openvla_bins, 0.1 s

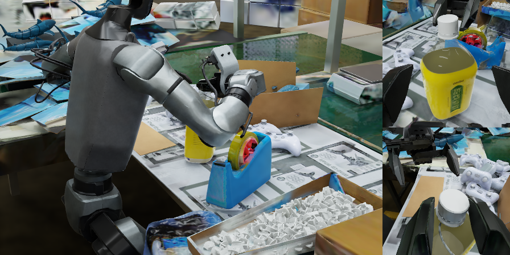R 36 -109 1359, -59 -7 81, 79 -25 56, 31. L -32 -107 1404, 81 38 -45, -57 32 -76, 81. Camera 642, 0 -92 -40

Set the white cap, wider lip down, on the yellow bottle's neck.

128 128 128 129 127 127 158 128 128 128 128 128 128 255
